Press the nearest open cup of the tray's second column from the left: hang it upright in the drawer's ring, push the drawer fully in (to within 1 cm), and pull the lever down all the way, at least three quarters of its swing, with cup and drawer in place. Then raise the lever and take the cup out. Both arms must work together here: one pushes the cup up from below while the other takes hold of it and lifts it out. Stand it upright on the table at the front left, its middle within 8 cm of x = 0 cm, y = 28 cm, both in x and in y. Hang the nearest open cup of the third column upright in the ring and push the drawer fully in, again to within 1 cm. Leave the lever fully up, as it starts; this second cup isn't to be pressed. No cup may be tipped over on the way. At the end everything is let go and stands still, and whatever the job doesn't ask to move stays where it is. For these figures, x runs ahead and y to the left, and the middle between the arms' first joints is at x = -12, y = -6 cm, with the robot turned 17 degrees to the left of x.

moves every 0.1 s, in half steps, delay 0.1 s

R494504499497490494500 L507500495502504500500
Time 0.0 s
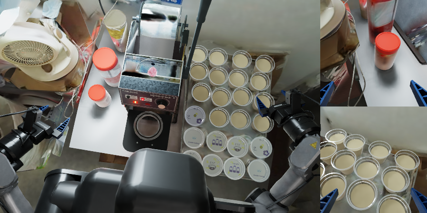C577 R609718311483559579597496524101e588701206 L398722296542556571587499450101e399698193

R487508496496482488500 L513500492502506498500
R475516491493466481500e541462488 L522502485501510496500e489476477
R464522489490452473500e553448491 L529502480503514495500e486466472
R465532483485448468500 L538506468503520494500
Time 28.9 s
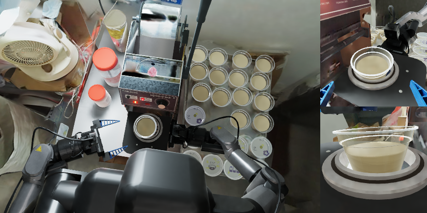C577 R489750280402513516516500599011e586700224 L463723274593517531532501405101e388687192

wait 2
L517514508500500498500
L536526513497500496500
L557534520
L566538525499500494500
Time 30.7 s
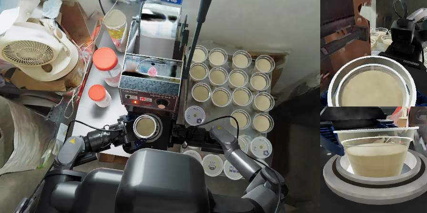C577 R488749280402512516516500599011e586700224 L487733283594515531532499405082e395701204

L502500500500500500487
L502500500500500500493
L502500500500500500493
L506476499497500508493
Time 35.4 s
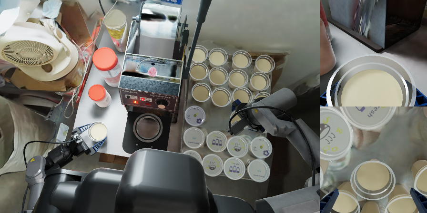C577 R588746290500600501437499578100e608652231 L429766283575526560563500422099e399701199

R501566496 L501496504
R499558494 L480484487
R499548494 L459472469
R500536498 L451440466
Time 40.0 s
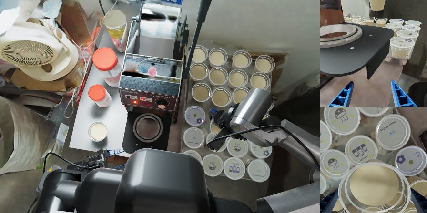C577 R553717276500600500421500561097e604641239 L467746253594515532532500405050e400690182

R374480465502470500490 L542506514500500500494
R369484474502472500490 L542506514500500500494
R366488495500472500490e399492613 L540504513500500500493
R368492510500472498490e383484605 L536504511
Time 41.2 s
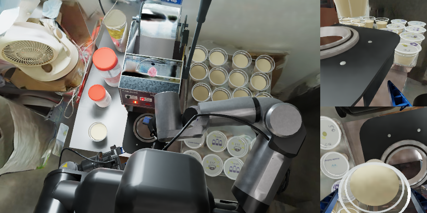C577 R504713275499600500405499531097e568637272 L477748256594516532532500405041e403694184

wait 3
R475500508
R449502513500498498490
R424506519500494500490
R412510522500494500490e409478517
R436536519e429484510
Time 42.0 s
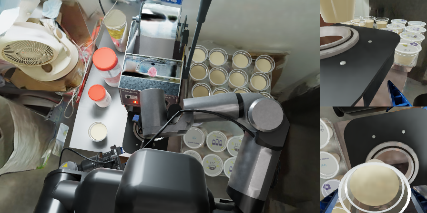C577 R493714278500600500404500530097e559638275 L477748256594516532532500405041e403694184

R467560521
R493570511
R498566502
R502554500e488506502
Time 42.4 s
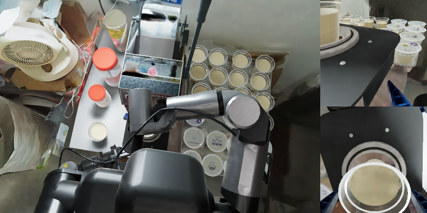C577 R487725282500600501404500529097e549638276 L477748256594516532532500405041e403694184

R500544498e488496500
R502534500
R500532500
R500522498
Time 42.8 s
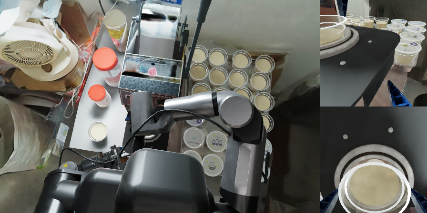C577 R487733282500600501404500528097e548640277 L477748256594516532532500405041e403694184

R499510496
hold
hold
hold
R498502498500498500514
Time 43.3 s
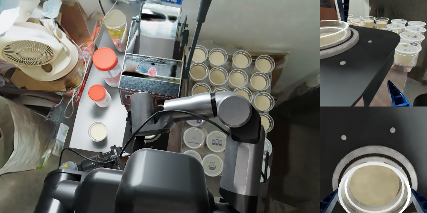C577 R487735282500600501404500529097e547641277 L477748256594516532532500405041e403694184

R500500498500498500505
hold
hold
hold
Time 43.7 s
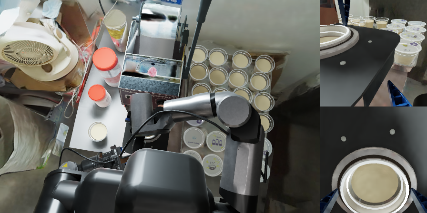C577 R487735282500600500404500528100e547641277 L477748256594516532532500405041e403694184

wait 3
R500472498
R499442496
R509416495 L500500500500500500493
R523410491502502502500 L500500500500500500493
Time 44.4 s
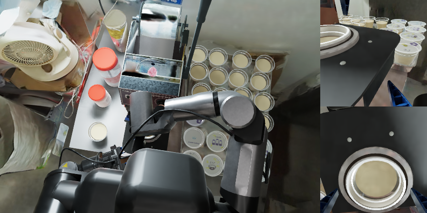C577 R487728281500600500404501528100e550637276 L477748256594516532532500405040e403695184

R564432483502510502500 L504500526500500500486
R600458476502518500500e596448464 L509500551500500500488
R623476471500520498500e612458452 L511498579502500500492
R629480470500520500500 L512498589
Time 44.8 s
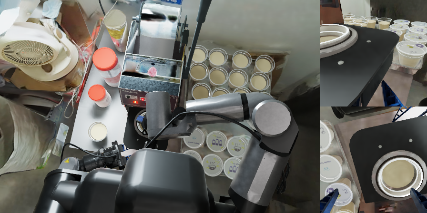C577 R502716276500600500407500536100e564628270 L479748263594515532532499405025e403698189

R617486471500518500500 L514498597
R601490474498518500500 L514498597
R570494480498512500500 L512498585
R549498487500508500500 L510498573
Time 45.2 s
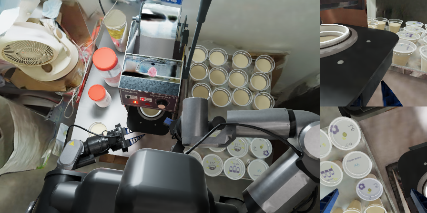C577 R523713272500600501411499546100e584624259 L482748281594515532532499405023e402705202

R523500493 L507498553
R508500497e501486492 L506498540
Re494486499 L504500530e509512523
L504500528e511510521
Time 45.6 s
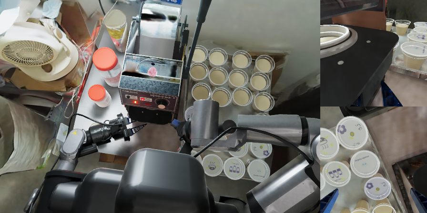C577 R528713270500600500413499549100e588623254 L483748291594515532532500405023e402708211

L501498518
L499498508
hold
hold
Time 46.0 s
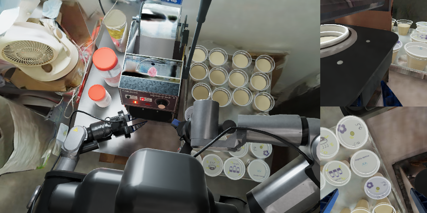C577 R528713270500600500413500549100e588622254 L484748293594515531532500405023e403709214

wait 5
L498498502500500500515
L498498502500500500515
L500500498500500500509
L501502494
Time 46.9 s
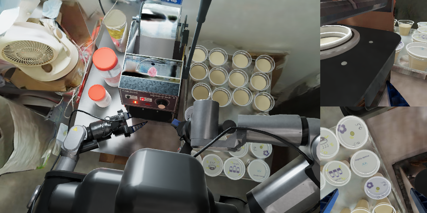C577 R528713270500600500413500549100e588622254 L483747294593515532532500405037e403709214

L501502494
L503500494
L503500494
L481500493
L460498489
L435498483
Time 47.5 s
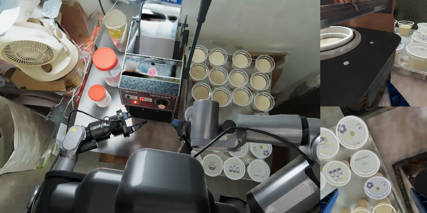C577 R528713270500600500413500549100e588622254 L481747294593515532533500405038e402709213

L426496474
L404490465499500504505
L389480457497498506505
L383466456494494513518
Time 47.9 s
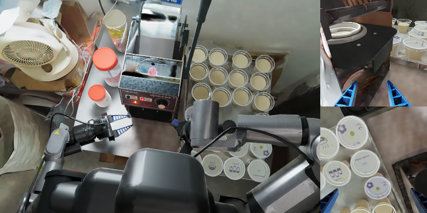C577 R528713270500600500413500549100e588622254 L461743289593517533533500406042e394701207

L385456458490490518516
L387452457491490519524
L387452457491490521516
L389452455491490521524e476422447
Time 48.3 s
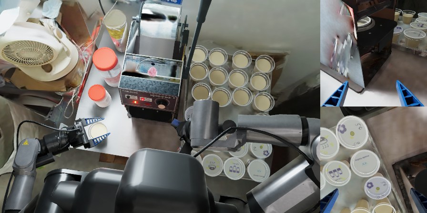C577 R528713270500600500413500549100e588622254 L441735283588528538540500408068e386688197

L389452457491490519516e483424452
L404458463492492515519
L419464467492494515511
L446478475493496511510
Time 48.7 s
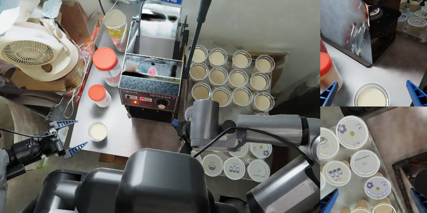C577 R528713270500600500413500549100e588622254 L418724275580542543547501412097e382674189

L465488483495498507505
L486496488
L495500493e496484499
L501502494e496488501
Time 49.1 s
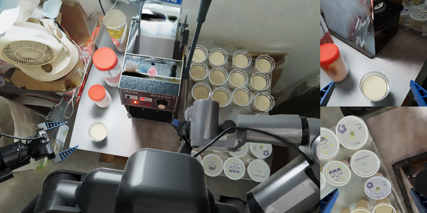C577 R528713270500600500413500549100e588622254 L413722274578545543548501412101e381669187

L503504494
L503502494
L503502495
L503502495
L503502495
L503502495
L503502495
L503502495
L503502495
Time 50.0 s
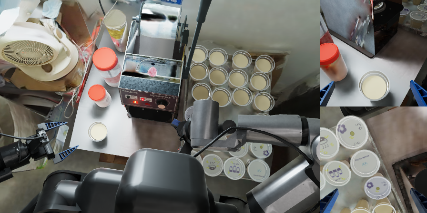C577 R528713270500600500413500549100e588622254 L413723274578546543548501412101e381668187

L501502496
hold
hold
hold
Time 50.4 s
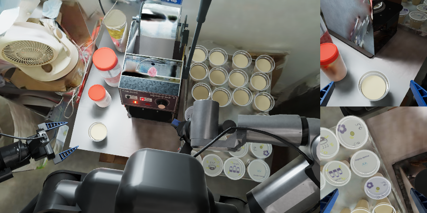C577 R528713270500600500413500549100e588622254 L413723274578546543548501412101e381668187

hold
hold
hold
hold
